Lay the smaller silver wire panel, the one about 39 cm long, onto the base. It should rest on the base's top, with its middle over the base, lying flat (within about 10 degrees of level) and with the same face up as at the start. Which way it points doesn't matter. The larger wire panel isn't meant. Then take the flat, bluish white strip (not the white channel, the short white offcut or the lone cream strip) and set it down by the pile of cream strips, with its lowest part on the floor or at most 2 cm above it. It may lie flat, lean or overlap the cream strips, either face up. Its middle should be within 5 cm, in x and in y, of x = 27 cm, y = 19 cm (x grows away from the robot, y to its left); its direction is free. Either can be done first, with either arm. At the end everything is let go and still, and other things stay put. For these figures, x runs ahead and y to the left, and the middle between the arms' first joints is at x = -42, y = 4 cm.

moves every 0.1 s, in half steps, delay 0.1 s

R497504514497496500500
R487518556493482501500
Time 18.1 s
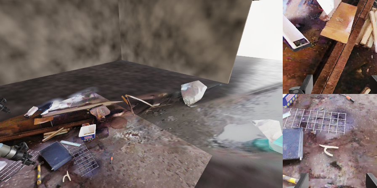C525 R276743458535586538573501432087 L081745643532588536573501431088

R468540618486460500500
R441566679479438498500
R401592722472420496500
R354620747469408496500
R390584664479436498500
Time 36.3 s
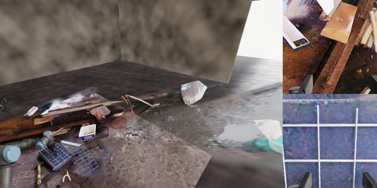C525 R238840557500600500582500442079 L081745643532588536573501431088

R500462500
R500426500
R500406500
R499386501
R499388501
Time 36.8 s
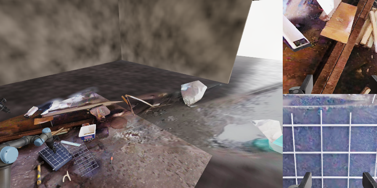C525 R238827557500600499582500442079 L081745643532588536573501431088

R500426503
R500468500
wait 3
R501500504500502500500
R504502516499510499500
R510504534500520497500
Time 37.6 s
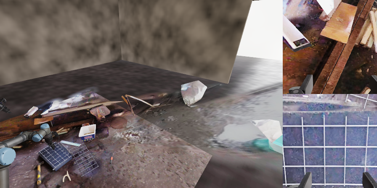C525 R238815558500600500581500442079 L081745643532588536573501431088

R517510556499530496500
R522514570499536493500
R526518583497544491500
R528522589499550490500
R530528596500556489500
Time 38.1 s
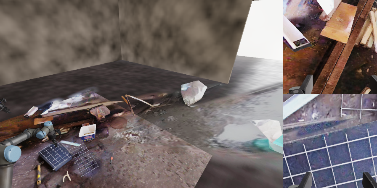C525 R242817571505600499563496423079 L081745643532588536573501431088

R534536597502558487500
R535540596503560489500
R534544592503560489500
R533548585503560489500
R532550577503558489500
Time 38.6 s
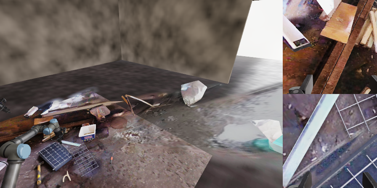C525 R249825593512599497522494403079 L081745643532588536573501431088

R529550569505554490500
R528548559505548490500
R525546547505542490500
R520538536504536493500
R516530526503526494500
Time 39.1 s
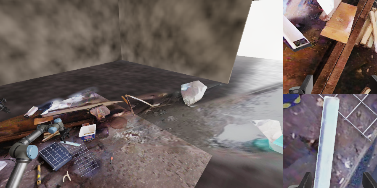C525 R255834607518598495483498402079 L081745643532588536573501431088

R509520516503516497500
R504512507500506497500
R501506501
hold
R499504499
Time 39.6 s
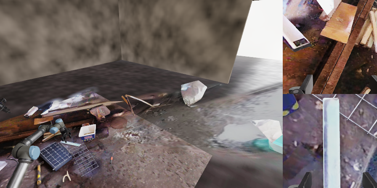C525 R257837610520598494473500404079 L081745643532588536573501431088

hold
hold
hold
hold
R507526504
R520576509
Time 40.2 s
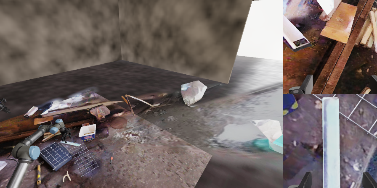C525 R257838609520598494473500404079 L081745643532588536573501431088

R527596511
R521566505
R508524500
R501504499
hold
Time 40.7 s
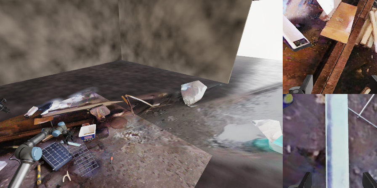C525 R260850611520598494473500404079 L081745643532588536573501431088

hold
hold
R501500499500500500460
R501500499500500500460
R501500499500500500460
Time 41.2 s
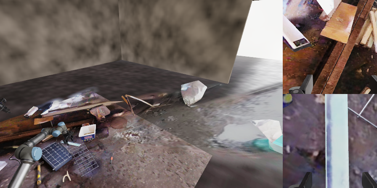C525 R260851611520598494473499404070 L081745643532588536573501431088

R501498501501500501460
R501496501501500501460
R500496500500500500463
R500498500500500500464
R500498500500500500464
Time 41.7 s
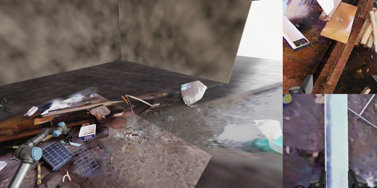C525 R261851611520598494473499404035 L081745643532588536573501431088

R497498503501500501464
hold
hold
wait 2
R500484500
R500468500
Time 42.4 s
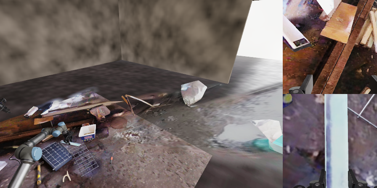C525 R260850611519598494473500404035 L081745643532588536573501431088

R499426499
R496398496
R492374491
R488372490
R482372484
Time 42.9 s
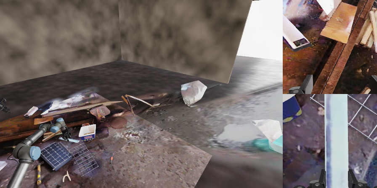C525 R260831610519598494473499404035 L081745643532588536573501431088

R478374480
R483420485
R490464495
hold
R499504501
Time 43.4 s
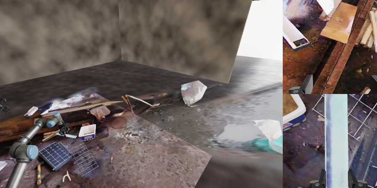C525 R257812607519598494473500404035 L081745643532588536573501431088

hold
hold
R499506499
R499504499
hold
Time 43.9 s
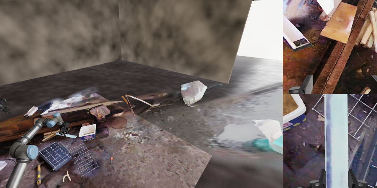C525 R257813607519598494473500404035 L081745643532588536573501431088

hold
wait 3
R490504507500496500490
R460520524500480500490
R416544548500460500490
R376570567500442500490
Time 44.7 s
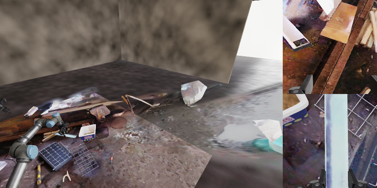C525 R252814609520598496480500402035 L081745643532588536573501431088

R349586573500430500490
R334592571500424500490
R331590563499424499490
R344582550499432499490
R372568536499444499490
